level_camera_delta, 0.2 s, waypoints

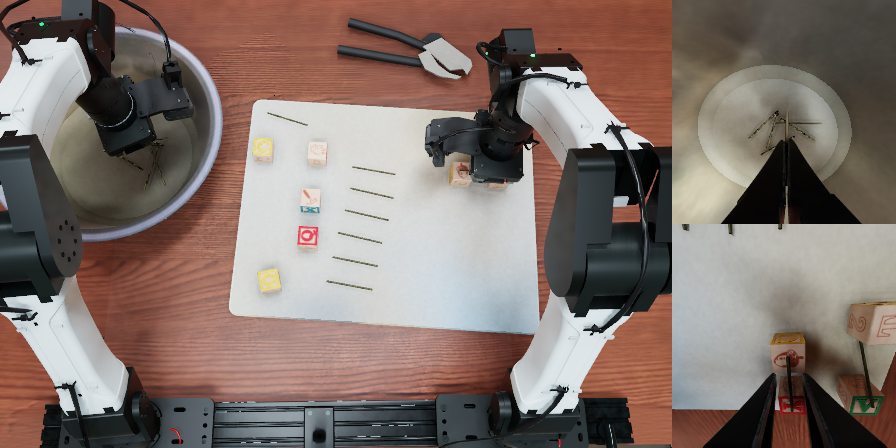R 234 814 351, 1 100 -3, 10 3 99, 26. L -284 789 387, 6 100 3, 41 0 -91, 4. Camera 856, 1 95 31, 100 -1 0

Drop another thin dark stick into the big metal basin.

R500500500500500500501 L500498502500500500498
